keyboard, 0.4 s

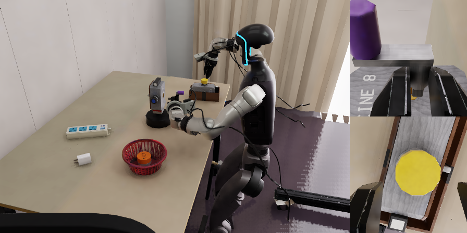R 165 616 1474, -26 97 -2, -8 0 100, 53. L -10 616 1189, -8 5 100, 2 100 -5, 13. Camera 756, 0 51 86, 100 0 0

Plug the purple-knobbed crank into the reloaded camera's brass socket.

L> a9 w3 x13
